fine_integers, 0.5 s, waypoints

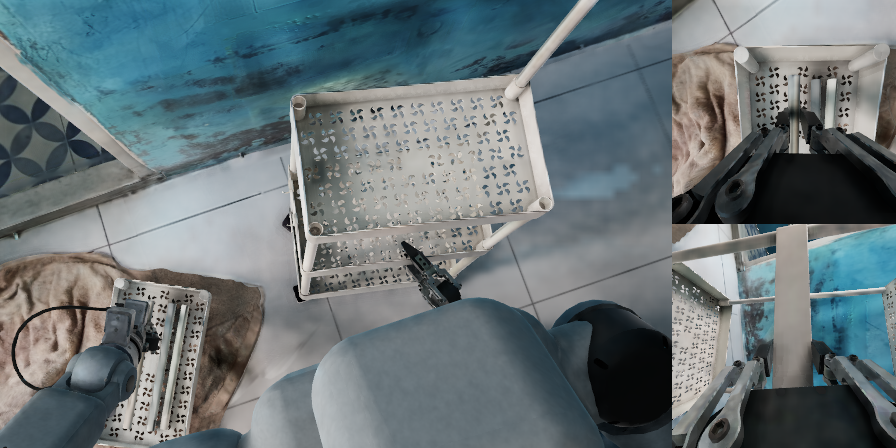R 206 -108 314, 93 34 -17, 19 -5 98, 45. L 254 389 73, 29 -6 -96, -45 -89 -8, 15. Camera 110 46 1458, 15 -5 -99, -32 -95 0
20582,-10771,31372,12271,15641,14322,4480,25416,38879,7338,-30059,7369,-4621,1500

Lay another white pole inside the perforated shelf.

20582,-10771,31374,12269,15652,14320,0,25208,38856,5337,-30083,7347,-4578,0
